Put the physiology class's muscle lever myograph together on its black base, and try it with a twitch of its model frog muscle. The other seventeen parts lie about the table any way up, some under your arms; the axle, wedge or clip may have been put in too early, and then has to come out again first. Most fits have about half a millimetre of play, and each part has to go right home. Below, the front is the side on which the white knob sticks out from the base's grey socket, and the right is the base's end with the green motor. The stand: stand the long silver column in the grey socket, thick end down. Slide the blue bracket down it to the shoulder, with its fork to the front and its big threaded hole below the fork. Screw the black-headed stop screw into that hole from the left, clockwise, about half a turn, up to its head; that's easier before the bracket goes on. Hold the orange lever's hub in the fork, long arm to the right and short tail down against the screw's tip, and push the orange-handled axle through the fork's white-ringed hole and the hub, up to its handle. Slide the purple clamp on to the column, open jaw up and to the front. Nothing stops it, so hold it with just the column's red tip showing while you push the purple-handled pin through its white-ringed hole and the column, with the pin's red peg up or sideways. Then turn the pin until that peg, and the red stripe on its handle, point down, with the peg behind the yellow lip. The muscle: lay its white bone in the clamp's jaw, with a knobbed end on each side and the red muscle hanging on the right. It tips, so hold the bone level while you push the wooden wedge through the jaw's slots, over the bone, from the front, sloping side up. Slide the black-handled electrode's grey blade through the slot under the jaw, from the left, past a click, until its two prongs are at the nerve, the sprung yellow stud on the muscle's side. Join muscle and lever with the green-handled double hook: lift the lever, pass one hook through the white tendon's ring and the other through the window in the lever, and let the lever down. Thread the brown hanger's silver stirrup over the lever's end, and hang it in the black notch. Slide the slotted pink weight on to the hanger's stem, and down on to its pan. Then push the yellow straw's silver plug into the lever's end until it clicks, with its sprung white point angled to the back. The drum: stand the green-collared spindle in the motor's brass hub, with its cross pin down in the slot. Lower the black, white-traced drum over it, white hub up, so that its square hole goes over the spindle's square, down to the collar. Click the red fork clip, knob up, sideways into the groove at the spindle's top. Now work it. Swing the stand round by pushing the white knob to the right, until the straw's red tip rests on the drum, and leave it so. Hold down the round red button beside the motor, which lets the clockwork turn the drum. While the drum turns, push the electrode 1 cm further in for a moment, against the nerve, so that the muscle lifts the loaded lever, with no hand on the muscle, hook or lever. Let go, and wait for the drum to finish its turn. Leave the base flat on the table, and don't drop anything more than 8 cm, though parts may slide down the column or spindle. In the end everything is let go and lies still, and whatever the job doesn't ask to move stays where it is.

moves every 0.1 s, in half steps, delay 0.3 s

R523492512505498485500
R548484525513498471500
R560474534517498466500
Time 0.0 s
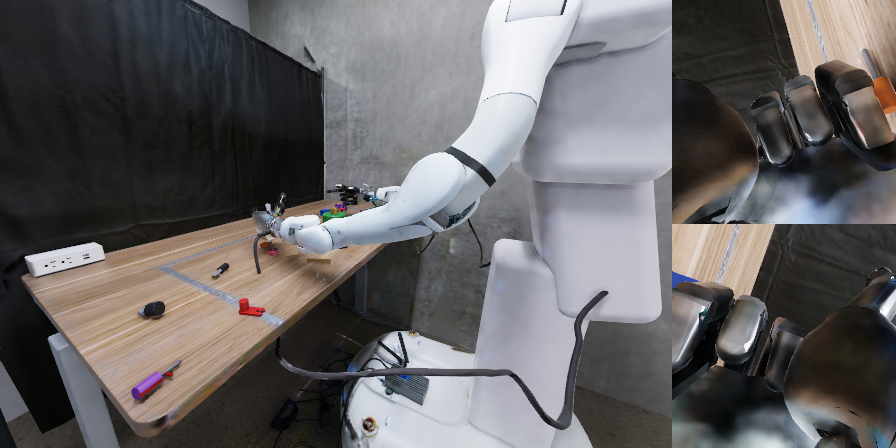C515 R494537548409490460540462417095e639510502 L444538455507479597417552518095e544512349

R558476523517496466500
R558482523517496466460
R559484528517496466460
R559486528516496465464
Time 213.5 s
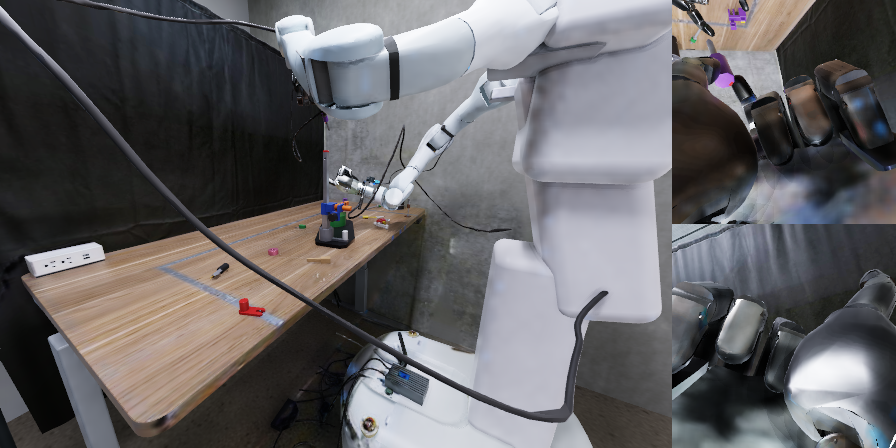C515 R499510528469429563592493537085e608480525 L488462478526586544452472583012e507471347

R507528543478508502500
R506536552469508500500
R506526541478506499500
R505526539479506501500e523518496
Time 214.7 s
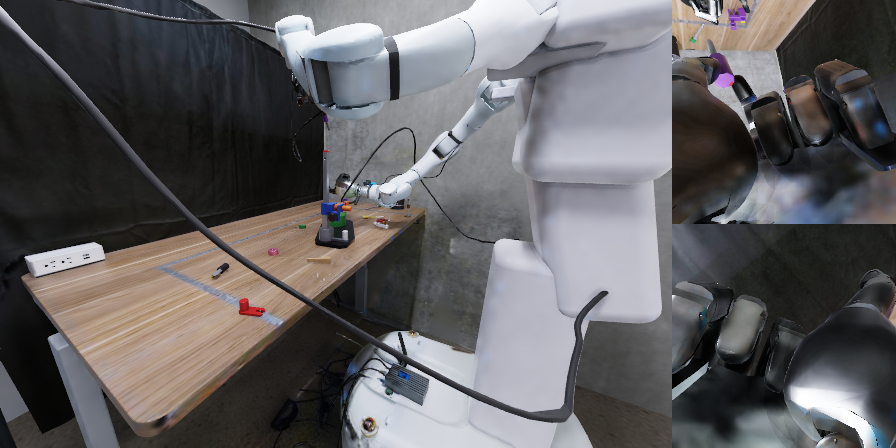C515 R501528553480471594597508523085e617487524 L488462478526586544452472583012e507471347

R506524545479508501500
R504536549469508500500
R505524539478506499500
R507522543479506501500
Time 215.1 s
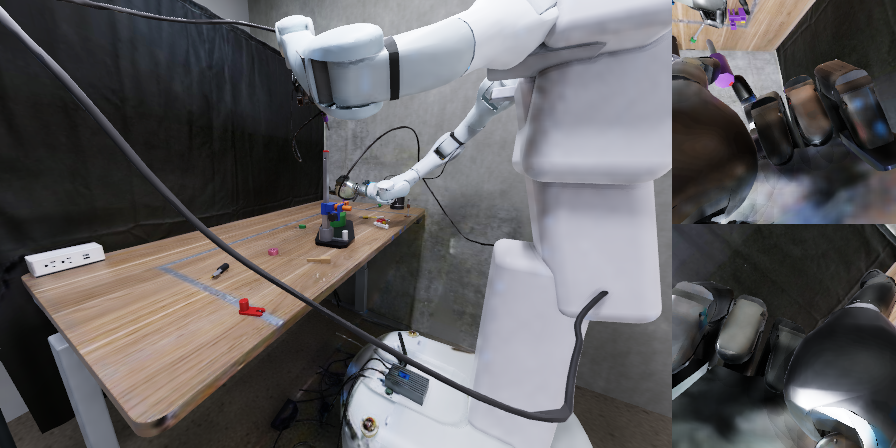C515 R502535561485488598598512517085e619488524 L488462478526586544452472583012e507471347

R504536549469508500500
R507522543479508501500
R504520542479508501500
R504536549469508500500
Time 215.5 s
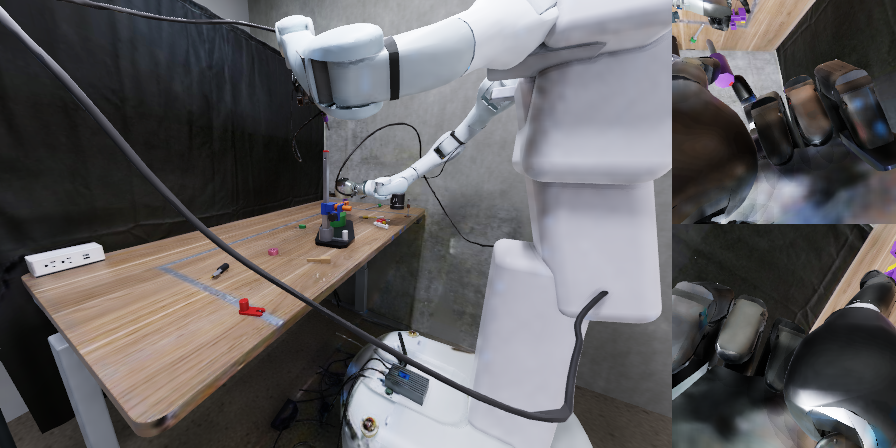C515 R503542569490508599599514509085e620487525 L488462478526586544452472583012e507471347

R505522544479506501500
R504516542482506501500
R501526537477506500500
R504524542478508499500
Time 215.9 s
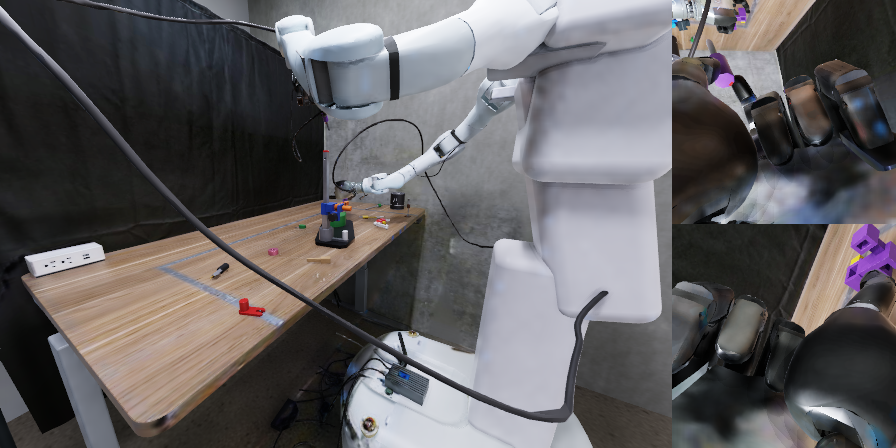C515 R504547578495523597599515502085e620485526 L488462478526586544452472583012e507471347

R502508527488504500500
R503508521491504501500
R502512520488504500500
R502512522490504499500
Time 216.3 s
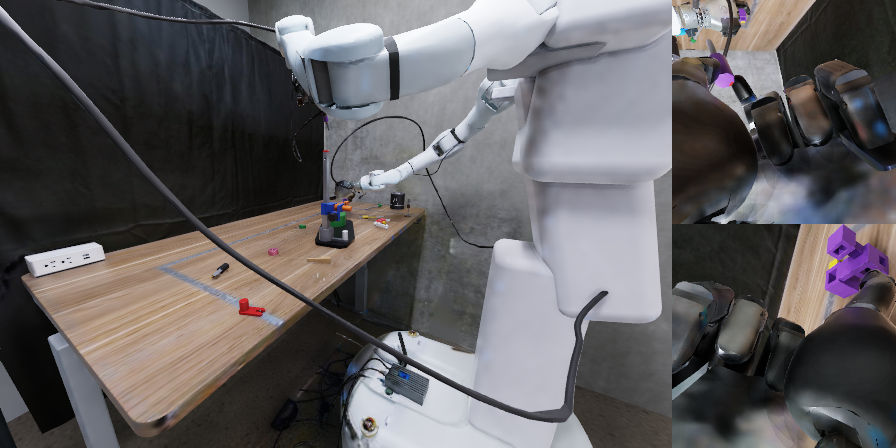C515 R504552584498536593599515496085e620484526 L488462478526586544452472583012e507471347

R499508517491502501500
R499508514493502500500
R501508513493502500500
R500508512493502500500
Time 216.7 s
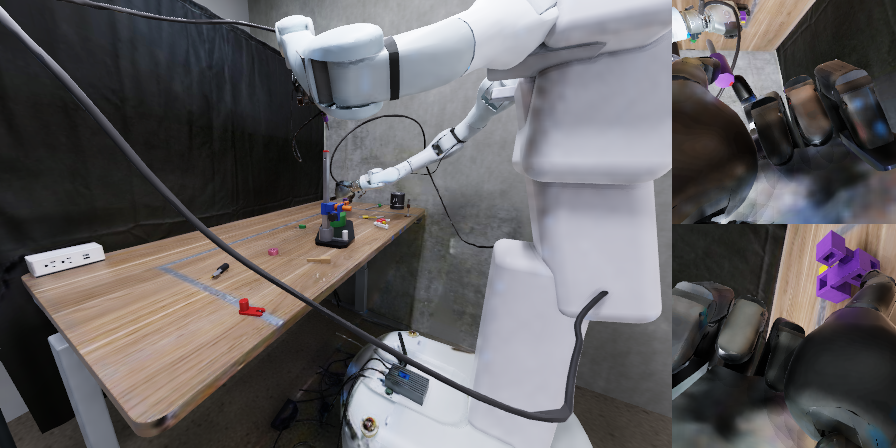C515 R505555588500543590599515493085e619484526 L488462478526586544452472583012e507471347

R501506513493502500500
R499504510
R499500505
hold
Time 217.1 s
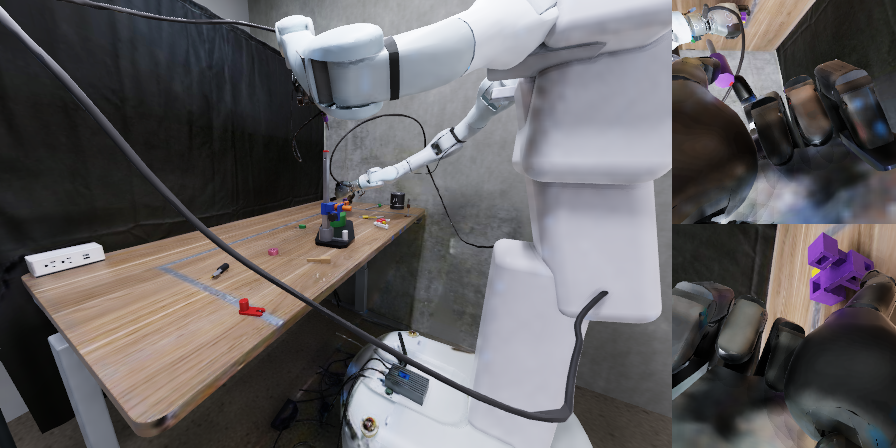C515 R505556590501547588599514491085e618484526 L488462478526586544452472583012e507471347

hold
hold
R498512515498500501500
R498522532497500502500
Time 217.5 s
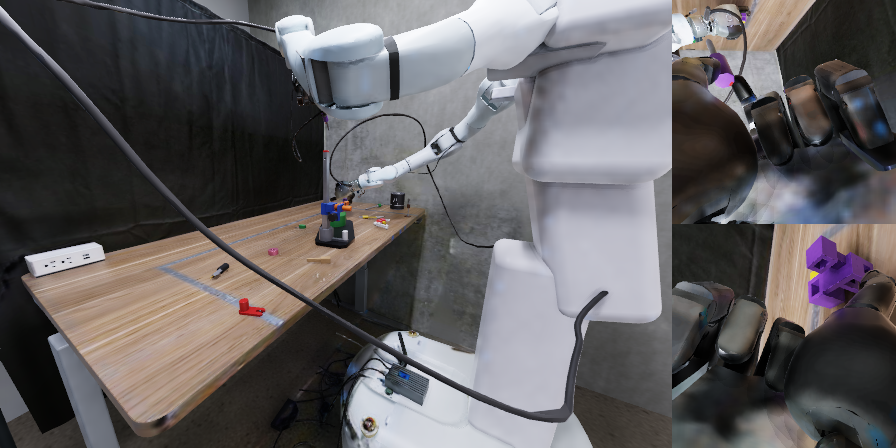C515 R505556590502547588599514491085e618484526 L488462478526586544452472583012e507471347

R503524540
R504520537
R500518528
R501510518
R502508515499500503500
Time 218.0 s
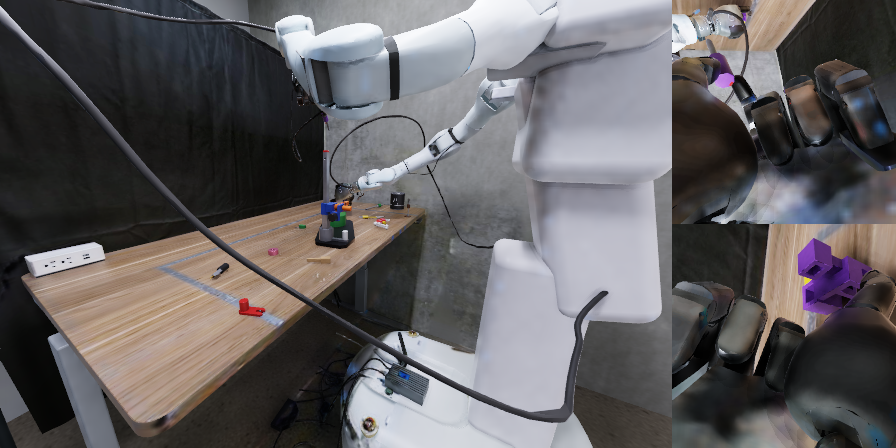C515 R504561596501549587598515491085e615485525 L488462478526586544452472583012e507471347

R501508513
R504510514
R503510512
R501510513
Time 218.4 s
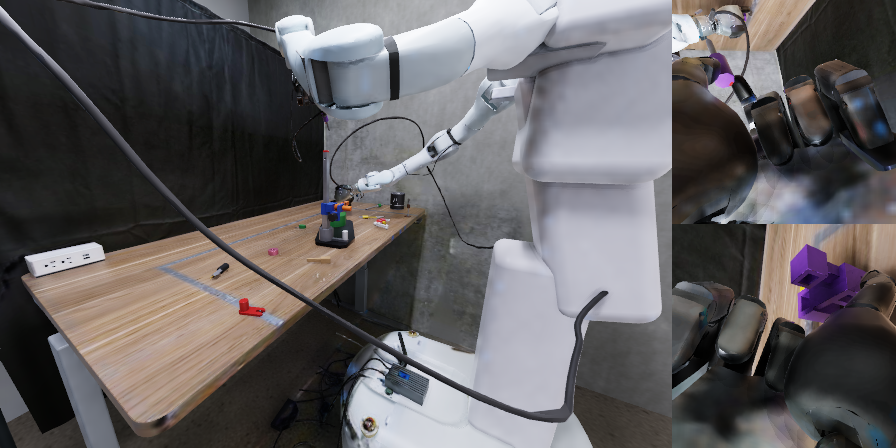C515 R504563599500549587598516491085e613486523 L488462478526586544452472583012e507471347

R501510513
R502506511
R501500506
hold
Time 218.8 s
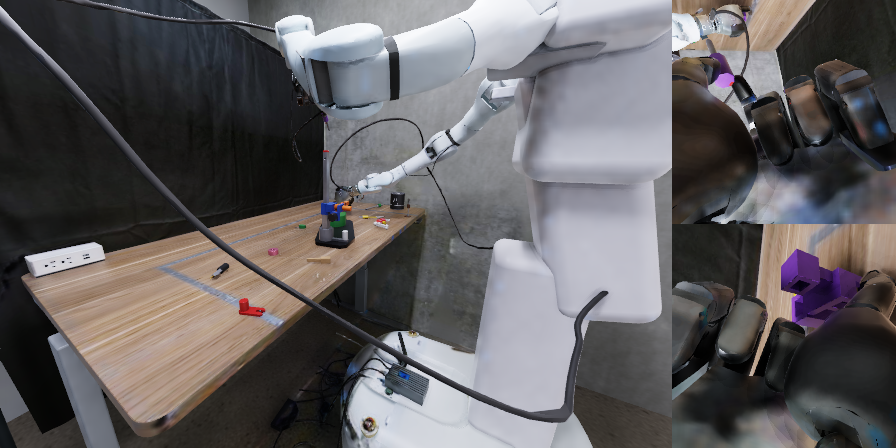C515 R504565601500549587598516491085e611487522 L488462478526586544452472583012e507471347

hold
hold
R498498501500502500460
R498498501500502500460
R500498500500500500460
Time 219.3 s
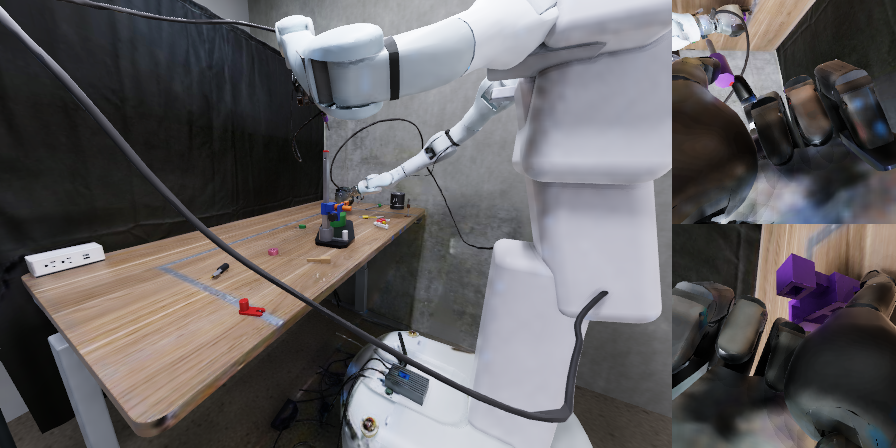C515 R505565602500549587598516491085e610487522 L488462478526586544452472583012e507471347

R501500502500500500460
R500500500500500500460
hold
hold
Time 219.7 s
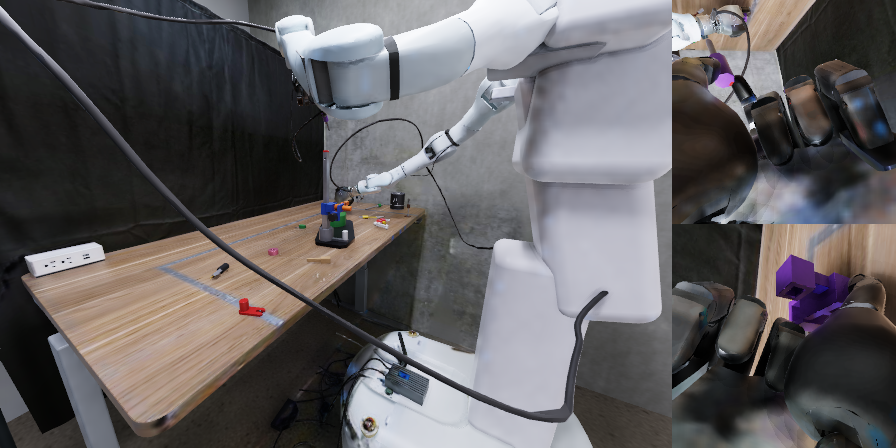C515 R505565602501549587598516490066e611487522 L488462478526586544452472583012e507471346

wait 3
R502472496498500501490 L511494472504498495491
R504442491494500501490 L521488445505494490491
R501422490493500504490 L524484432507492489491
R493442488 L520486455506496494491
R497450476489498504490 L519490454508496493491
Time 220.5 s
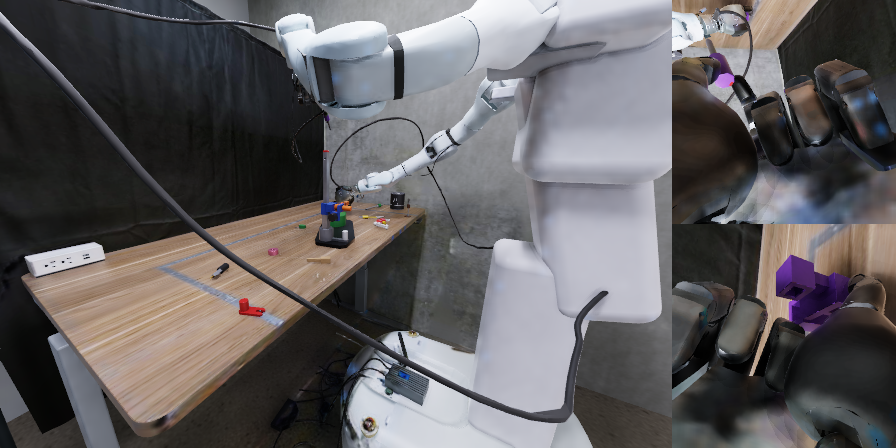C515 R506561602501551586598515489066e614485524 L490461473528584546449473582012e509471342

R507448465480498505490 L523488442510494489491
R507428465479498508490 L522488428510492489491
R498446473488498507490 L516490453508496493491
R499452471485498507490 L515494451507496491491
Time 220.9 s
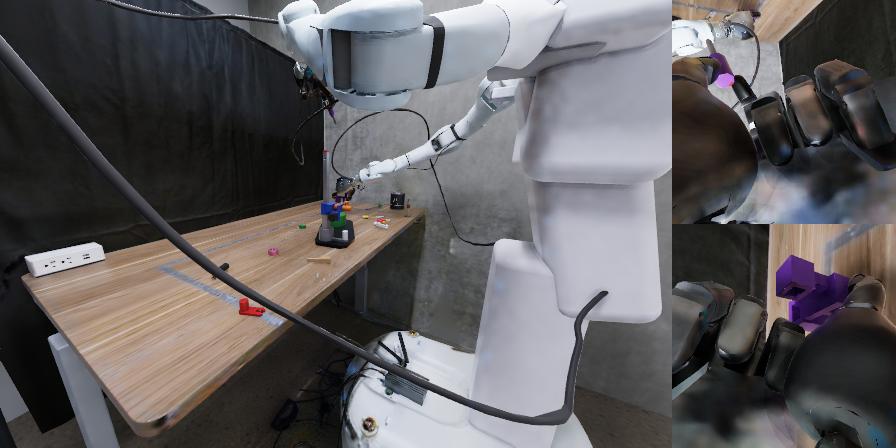C515 R507550598500558581598517488066e621478530 L494459462533579552444472578012e516470329

R506450464479498508490 L520494439511494487491
R508430463477498509490 L520494428512490486491e575550455
R502448473485498507490 L514494450508492490491e552554478
R501450471485498507490 L510496450509492488491
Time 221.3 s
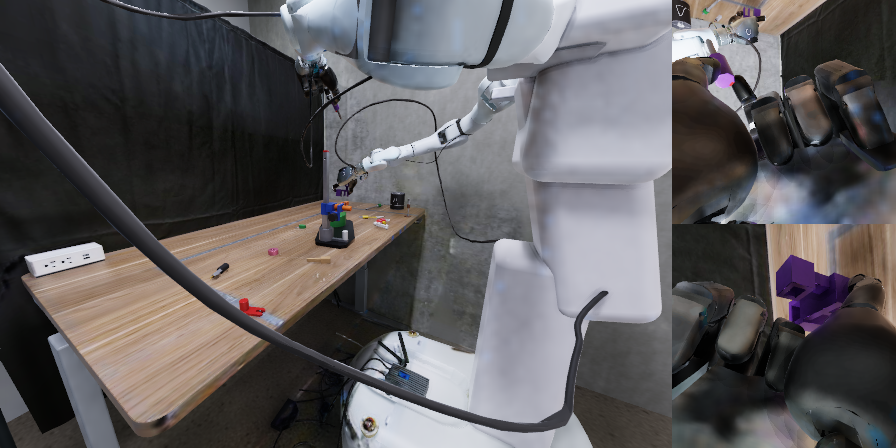C515 R508538590496569572597521486066e630471533 L499457450538572559438472574012e527472317

R506448464479500508490 L510498443512492486491
R507432461477500509490 L511506433515490482491
R502452476488498507490 L508502455510494489491
R502456473485498507490 L505508462509494488491
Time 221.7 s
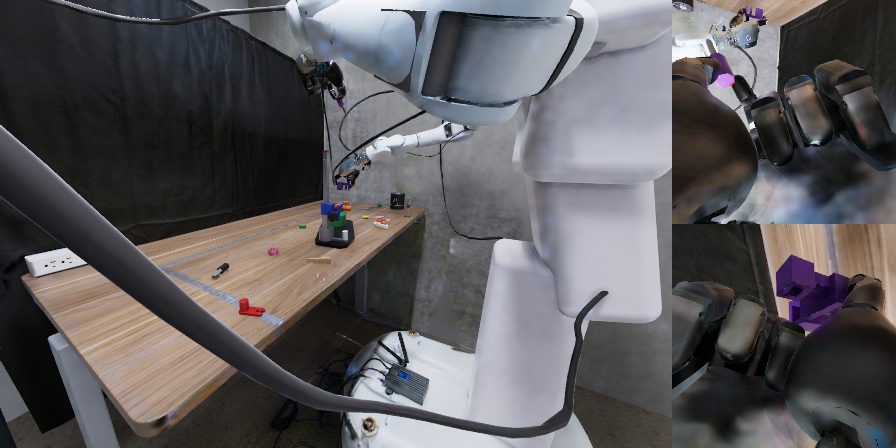C515 R510528584492578562596523483066e636466535 L501457439541563566432473568012e540481311

R507454461479498508490 L503512458513492483491
R504436460477498509490 L502522452514490480491
R503434458476498510490 L497528460515490479491
R504436456474500511490e527484498 L491534466515490479491
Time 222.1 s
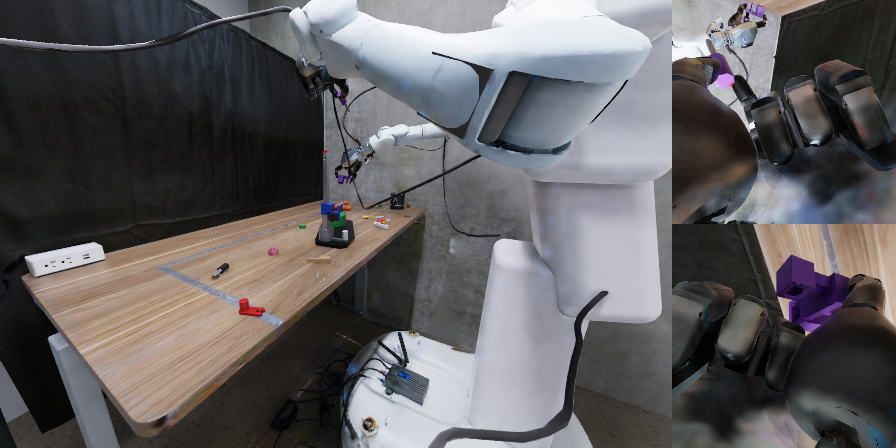C515 R511520578488584552595525481066e641461536 L502459431543554572427475563012e551489310

R505444462477500509490e524490497 L488534472514490480491
R505446457476498510490 L480544482514490477491
R505444455474498511490 L473554490516490476491
R504450460477498509490 L475554494514490477491
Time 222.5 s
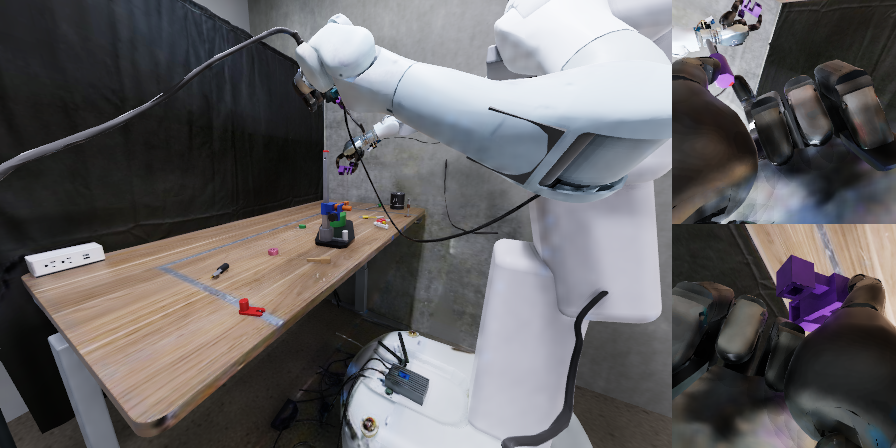C515 R511509569482591537593528477066e646456536 L501465424545541580419480556012e563497310

R502456461479498508490 L472556503514490480491
R504456460477500509490 L467560511514490480491
R503452458476500510490 L462566514515492479491
R502456461477500509490e516498495 L463564520515492482491
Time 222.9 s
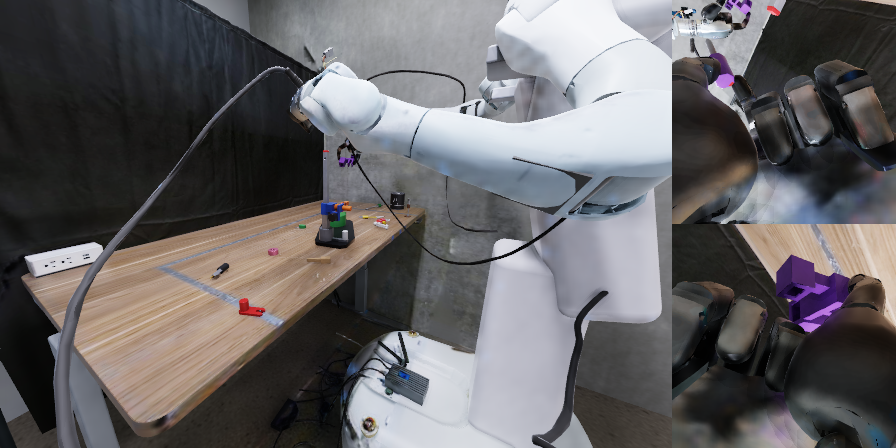C515 R513500560476595520592529472066e650453535 L495474423543525586413486548012e570502314

R502462461477498509490e515502493 L459564525513492483491e492522530
R501464460477498509490 L461562528510494482491e488520531
R502474476485500507490 L474544518506496487491
R500474472484500508490 L480540528507496491491
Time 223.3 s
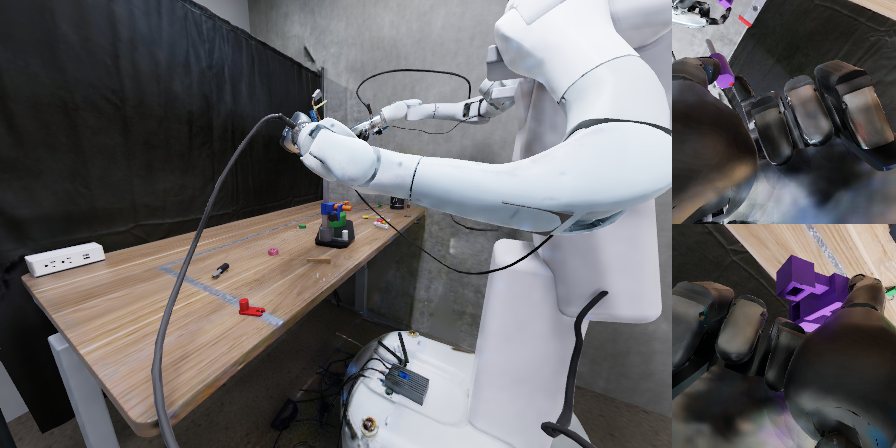C515 R513491552470595503590529468066e653450534 L488486426540511591409493541012e572507320

R501470462477500509490 L478542541508494490491
R501468460477500509490 L478548548509496488491
R500464453474500511490 L489528528505498492491
R499460444468498512490 L495510510
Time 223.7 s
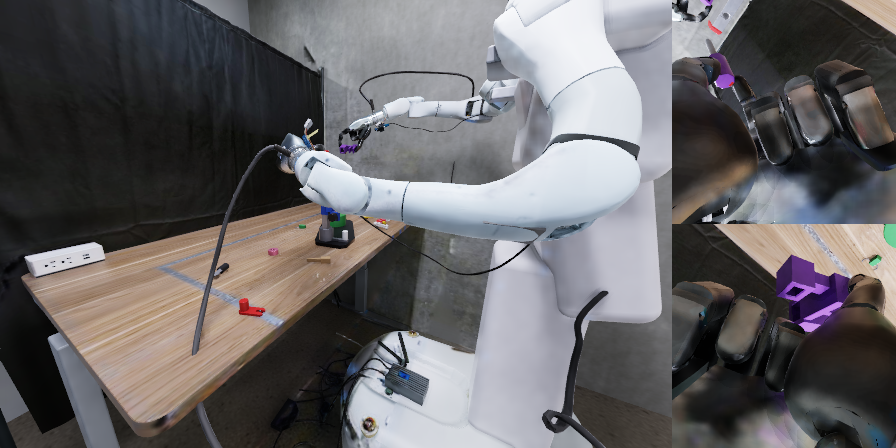C515 R513485545465593489589529464066e655449533 L482495432538503593407498538012e570511325

R499472463477498509490
R499476463477500509490
R499472447469500511490e512526493
R499470436463498513490e513544490
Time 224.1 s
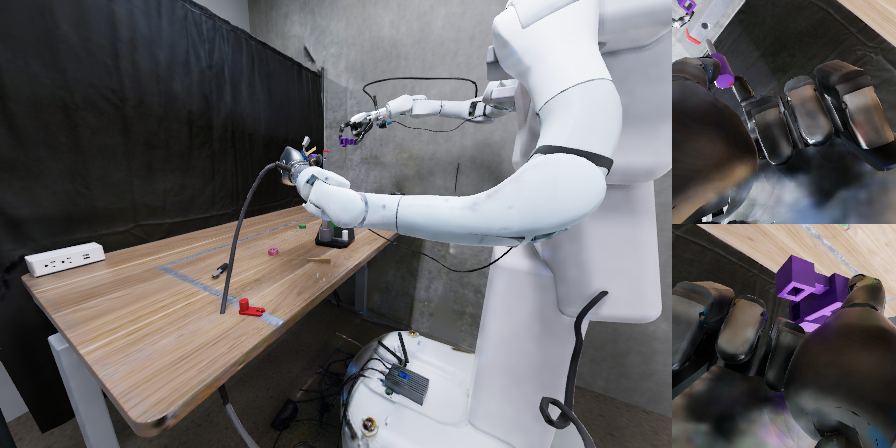C515 R513479535459587472587528459066e658451532 L481499435537500593407500537012e569513330

R496472435462498514490
R495474438462500514490
R494478436463500513490e501586483
R493484434463500513490e496602477
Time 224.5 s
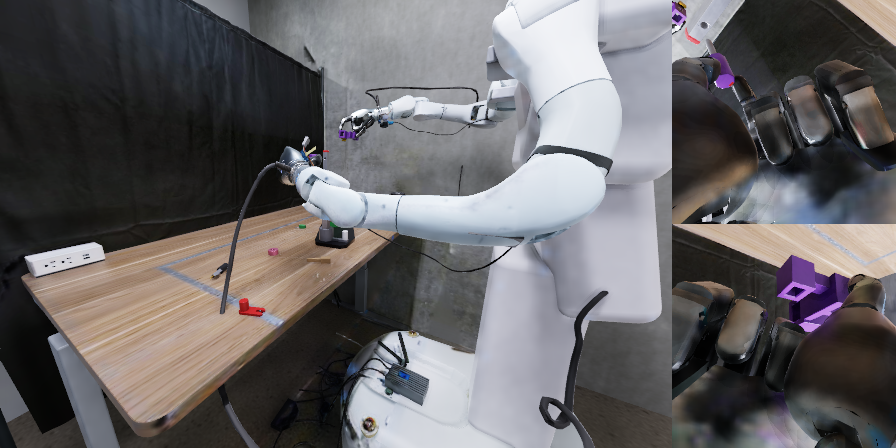C515 R512473524453574452585524454066e659459530 L481499435537500593407500537012e569513330

R491486431463498515490
R491488431463498515490
R489496432462498514490
R488504430461498512490
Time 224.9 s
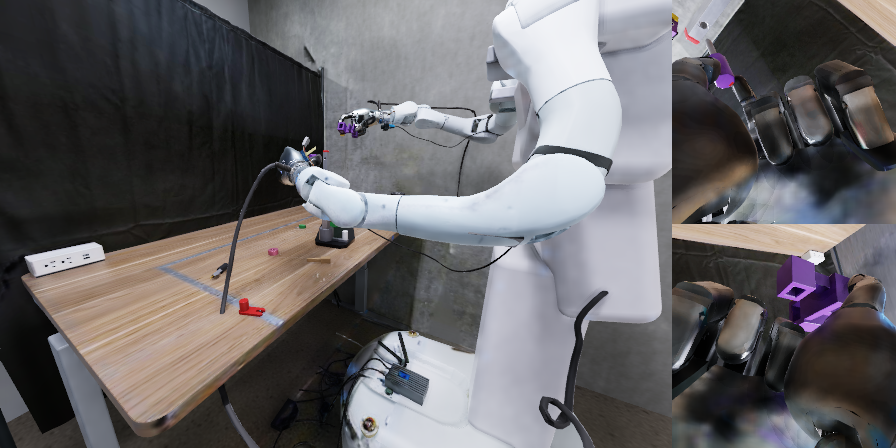C515 R511469511446554435583520448066e659473527 L481499435537500593407500537012e569513330

R488508430462498511490
R487512428462498511490
R487514428461498512490
R486518427461496512490
